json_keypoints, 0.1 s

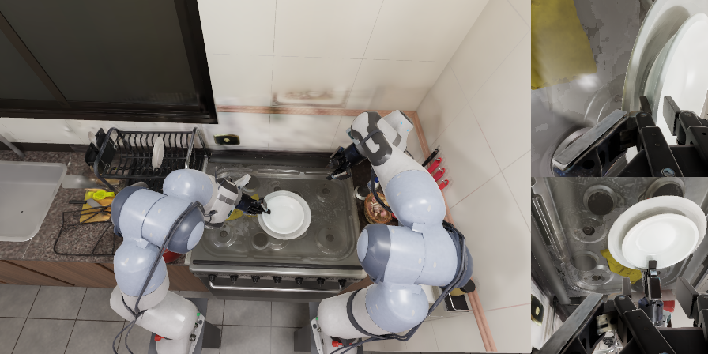R 510 -258 322, -10 54 -84, -99 -3 10, 48. L 428 -19 106, -4 -77 -64, 4 -64 76, 20. Camera -95 -1 1251, 53 -1 -85, 3 -100 3
{"right": {"points": [521.7, -322.2, 422.9, 544.1, -256.5, 319.2, 476.2, -258.5, 325.8]}, "left": {"points": [432.8, 72.9, 183.1, 428.6, -31.9, 121.4, 427.1, -6.0, 90.7]}}

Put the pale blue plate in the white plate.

{"right": {"points": [521.7, -322.3, 422.8, 544.0, -256.8, 319.0, 476.1, -258.8, 325.6]}, "left": {"points": [430.8, 76.3, 182.8, 427.8, -28.6, 121.2, 426.2, -2.9, 90.5]}}
